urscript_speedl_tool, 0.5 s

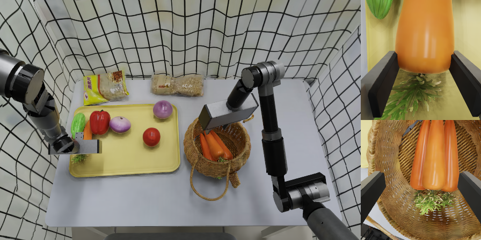R 118 790 411, -15 99 5, 93 13 35, 56. L -363 936 404, -16 92 36, 99 14 9, 36. Camera 981, 0 87 49, 100 0 0

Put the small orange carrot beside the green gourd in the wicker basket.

speedl(in_tool([0.000, 0.000, 0.000, 0.00, 0.00, 0.00]), a=5) # right
rq_move(79) # right
speedl(in_tool([-0.010, -0.001, -0.004, 0.00, 0.00, 0.00]), a=5) # left
rq_move(186) # left
